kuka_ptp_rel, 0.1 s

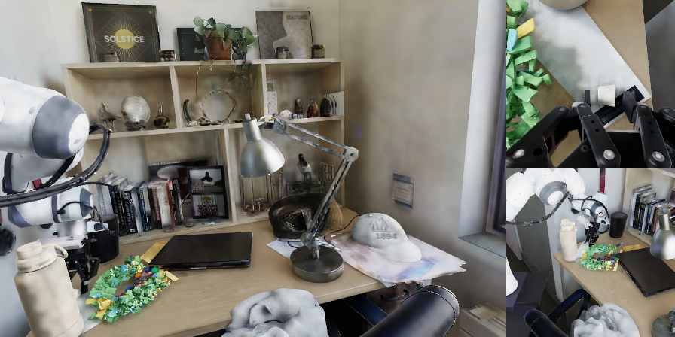R joints 16 45 30 -100 -21 124 25, 424 412 21, -24 -12 -96, -47 88 0, 44. Camera 59 -393 489, 89 42 -19, 42 -91 -7

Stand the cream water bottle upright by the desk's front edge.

PTP_REL {A1 -0.59, A2 -2.03, A3 0.88, A4 -0.08, A5 0.94, A6 -1.85, A7 -0.39}
GRIP(44.1)
